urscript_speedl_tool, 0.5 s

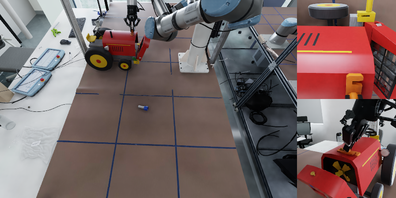R 46 726 1259, -83 34 -43, -45 4 89, 15. L -136 705 1156, -4 87 -49, 100 0 -9, 15. Camera 1009, 0 83 56, 100 0 0

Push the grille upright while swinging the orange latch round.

speedl(in_tool([-0.033, -0.043, 0.007, -0.02, 0.05, 1.11]), a=5) # right
rq_move(244) # right
speedl(in_tool([0.000, -0.001, 0.001, 0.00, 0.00, 0.00]), a=5) # left
rq_move(254) # left
